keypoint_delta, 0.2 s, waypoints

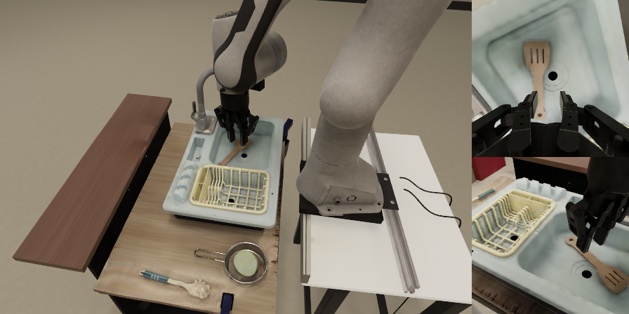R 11 590 657, 7 99 -14, 82 -14 -55, 32. Camera 688, 1 71 70, 100 -1 0

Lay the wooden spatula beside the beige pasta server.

R502502506498500498490503503
